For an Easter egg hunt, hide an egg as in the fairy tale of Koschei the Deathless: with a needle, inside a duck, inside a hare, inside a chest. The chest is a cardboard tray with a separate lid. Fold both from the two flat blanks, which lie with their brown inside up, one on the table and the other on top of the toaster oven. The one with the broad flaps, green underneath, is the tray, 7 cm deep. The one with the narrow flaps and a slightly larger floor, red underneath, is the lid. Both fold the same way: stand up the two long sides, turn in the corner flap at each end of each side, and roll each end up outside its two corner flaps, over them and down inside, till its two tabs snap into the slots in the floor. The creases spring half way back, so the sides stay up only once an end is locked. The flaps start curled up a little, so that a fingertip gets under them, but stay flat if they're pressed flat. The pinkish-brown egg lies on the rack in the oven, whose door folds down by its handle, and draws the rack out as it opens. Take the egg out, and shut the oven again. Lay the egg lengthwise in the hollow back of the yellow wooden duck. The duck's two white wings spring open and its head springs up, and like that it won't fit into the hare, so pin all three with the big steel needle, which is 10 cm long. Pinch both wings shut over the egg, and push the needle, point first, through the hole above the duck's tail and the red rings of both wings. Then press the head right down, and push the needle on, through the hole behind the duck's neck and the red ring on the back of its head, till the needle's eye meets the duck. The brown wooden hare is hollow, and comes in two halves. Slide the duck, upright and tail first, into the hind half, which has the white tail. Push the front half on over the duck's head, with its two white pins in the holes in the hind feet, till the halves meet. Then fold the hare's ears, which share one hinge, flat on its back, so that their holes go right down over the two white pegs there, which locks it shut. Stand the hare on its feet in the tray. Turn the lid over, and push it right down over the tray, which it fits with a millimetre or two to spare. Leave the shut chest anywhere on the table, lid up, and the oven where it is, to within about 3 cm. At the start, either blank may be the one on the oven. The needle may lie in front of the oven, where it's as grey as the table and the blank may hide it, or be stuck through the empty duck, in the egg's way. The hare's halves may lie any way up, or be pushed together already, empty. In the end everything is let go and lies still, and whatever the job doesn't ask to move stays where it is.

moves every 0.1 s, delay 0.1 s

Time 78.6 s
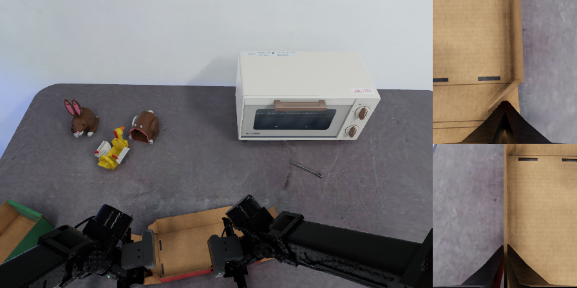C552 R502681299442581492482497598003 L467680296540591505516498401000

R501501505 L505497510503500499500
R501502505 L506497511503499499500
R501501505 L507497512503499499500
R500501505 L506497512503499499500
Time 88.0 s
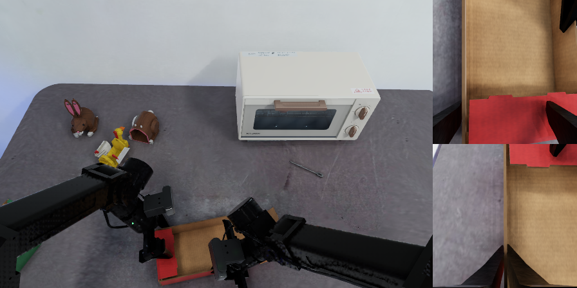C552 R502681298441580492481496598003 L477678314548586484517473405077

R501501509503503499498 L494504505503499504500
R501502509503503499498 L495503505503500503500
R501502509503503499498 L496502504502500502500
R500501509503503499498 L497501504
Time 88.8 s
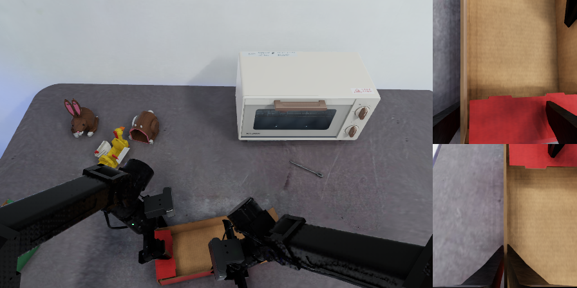C552 R502681298441580492481496598003 L476679314545588484517474405077

R501501509503503499498 L500499503
R500501509503503499498 L501499502
R501501508503503499498 L501499502
R501501509503503499498 L501499502
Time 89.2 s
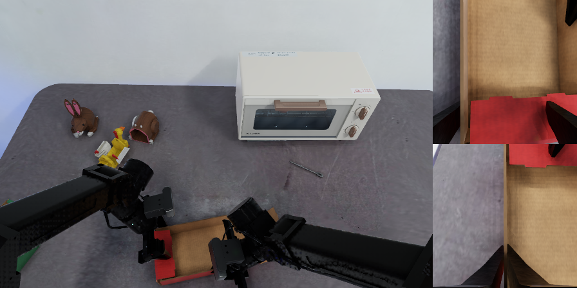C552 R502681298441580492481496598003 L476679314545588485517475405077

R501501509503503499498
R501501509503503499498
R501501508503503499498
R501502508503503499498
R501501509503503499498 L499502500501501508494
R500501509503503499498 L498503500502503515494
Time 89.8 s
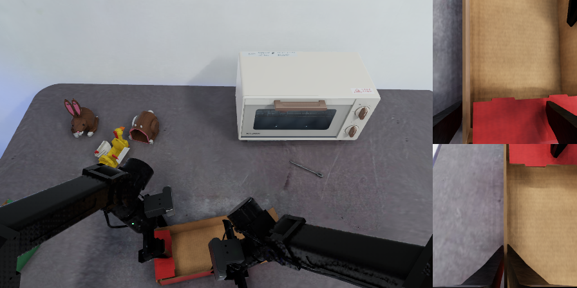C552 R502681298441580492481496598003 L476679314544589485517476404076

R501501509503503499498 L496504499502502520495
R501501509503503499498 L494505498502501521500
R501501508503503499498 L492503499504494518500
R501501508503503499498 L490501501506487515500
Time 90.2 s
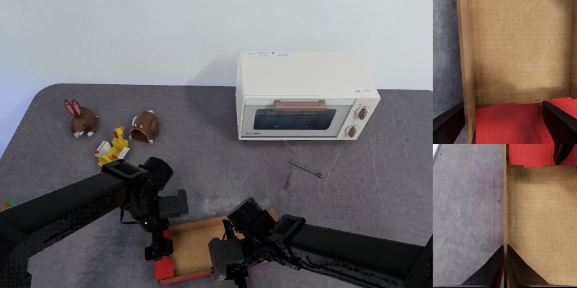C552 R502681298441580492481496598003 L476680315523597489518485403070

R501501509503503499498 L489499503507483512508
R501501509503503499498 L490499503508482512508
R501501508503503499498 L490500500504480509500
R501501508503503499498 L491501497500478506500
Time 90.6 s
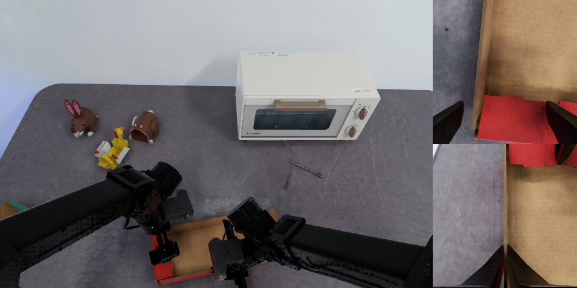C552 R502681298441580492481496598003 L473679316509600501537498407077

R501501509503503499498 L491502495498477504500
R500501509503503499498 L491502493498477504500
R501502508503503498498 L491502493498477504500
R501501509503503499498 L491502493497477504500
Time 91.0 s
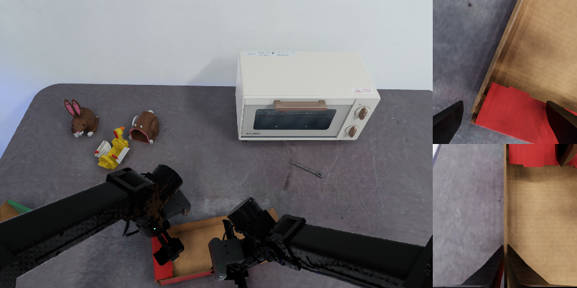C552 R502681298441580492481496598003 L471679316504600503560500420077

R501501509503503499498 L491502492497477503500
R501501509503503499498 L491502492497477503500
R501501509503503499498 L492502491498477502495
R501502508503503498498 L494502490498477502495
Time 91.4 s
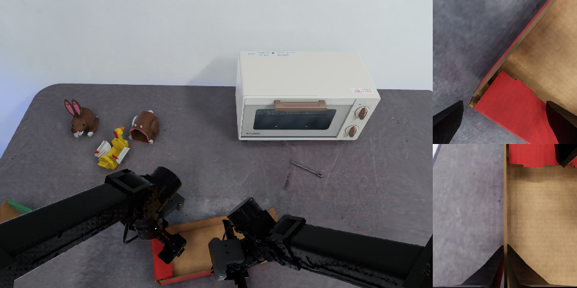C552 R502681298441580492481496598003 L469679314502600501579499439077

R501501508503503498498 L495502490499477502492
R501501509503503499498 L496502490499477502495
R501502508503503499498 L496502490499477502493
R501501509503503499498 L496502490498477501494
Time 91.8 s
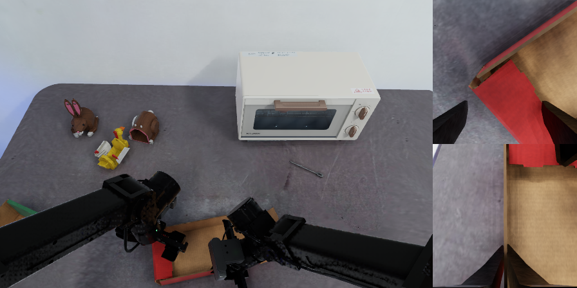C552 R502681298441580492481496598003 L469679312501600501593499463068

R500501509503503499498 L498502490498477501487
R501501509503503499498 L499503490498477502490
R501501508503503499498 L500503492499477502482
R501502508503503499498 L501503492499476502486
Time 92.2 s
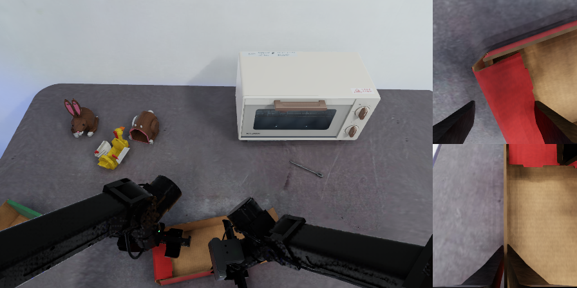C552 R502681298441580492481496598003 L470680309502600501599498489053

R501501509503503499498 L502503493499477502480
R500501509503503499498 L501503493499477503486
R501501509503503499498 L498503494498485503493
R501501509503503499498 L498506494498492502484
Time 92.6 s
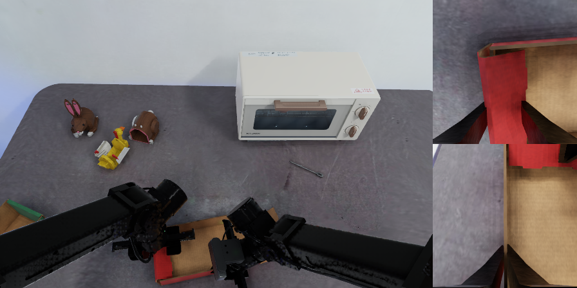C552 R502681298441580492481496598003 L472680308501600502599498515031

R501501508503503499498 L498508495498497501485
R501502508503503499498 L499510495498499501491
R501501509503503499498 L500507496
R500501509503503499498 L500504496
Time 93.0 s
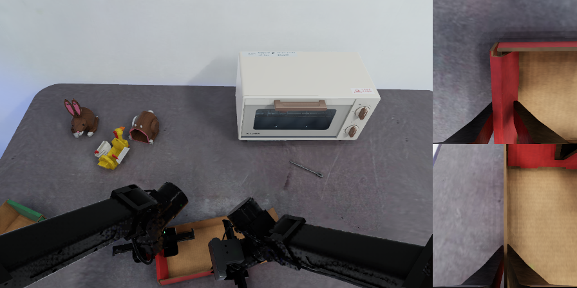C552 R502681298441580492481496598003 L471682308500600501598500518017

R501501509503503499498 L500502496
R501501508503503498498 L500502496498499500483
R501501508503503499498 L500502496498499500483
R501501509503502499498 L502502496499499499491
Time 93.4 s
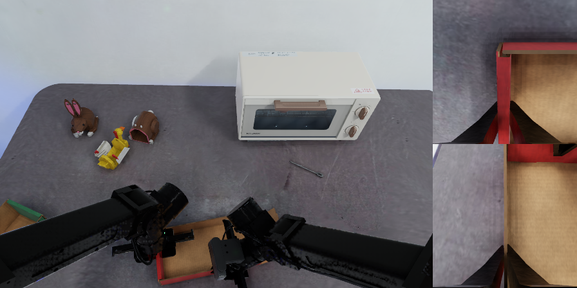C552 R502681298441580492482497598003 L470682308498600501598501519009

R501501509504502499498 L502502497499500499493
R501502509504502499498 L502502497499500499493
R501501509504502499498 L502502497499500499493
R501501509504502499498 L501502497
R501501509504502499498 L501502497
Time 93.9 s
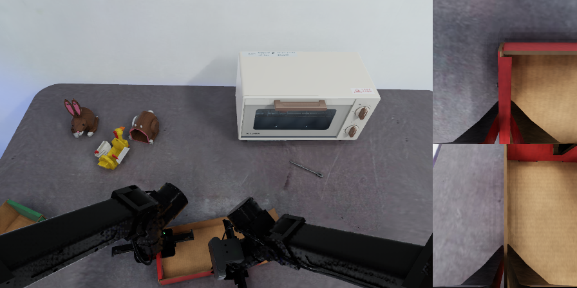C552 R502681298441580492482497598003 L470682308499600502598501519008

R500501509504502499498 L501502497
R501501509504502499498 L501501498
R501501509504502499498 L501502497
R501501509504502499498 L502502497
R501501509504502499498 L502502497
R501501509504502499498 L501502497
R501501509504502499498 L501502497
R501501509504502499498 L501502498
R501501509504502499498 L501502497
R501501509504502499498 L501501497
R501501509504502499498 L501502497
R501501509504502499520 L501502497
R501501509504502499520 L502501497
R497496508503501502514 L501501498
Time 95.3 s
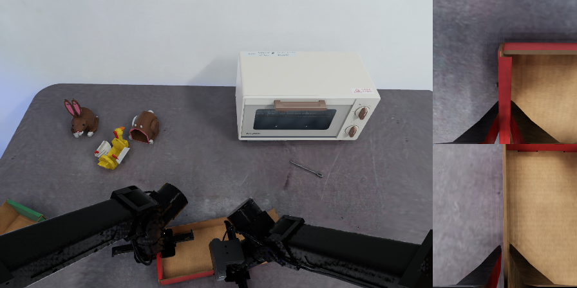C552 R504684298445583493483497599014 L471682308499600502598501519008

R491489508503500505500 L501501498
R492492505502500504500 L501501497
R495495501501500503500 L501501498
R497497500 L501501498
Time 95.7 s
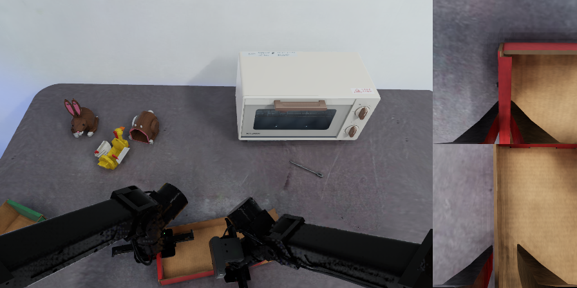C552 R503683300444583496485494599022 L471682308499600502598501519008

R503483499 L501501498
R509469499500499500500 L501501498
R522472500499499496478 L501501498
R534485498498498492478 L500501498
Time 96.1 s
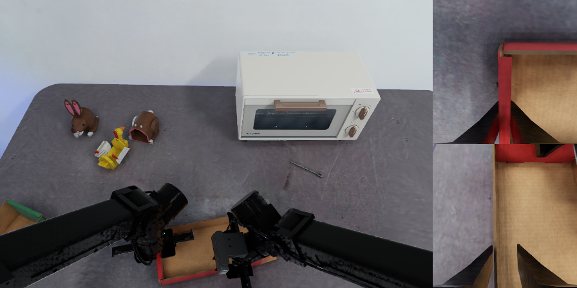C552 R505675300443582497485493599016 L471682308499600502598501519008

R529496497498498493490 L500501498
R528498497499498493500 L501501498
R529497499499498493500 L501501497
R529497499499498493500 L501501497
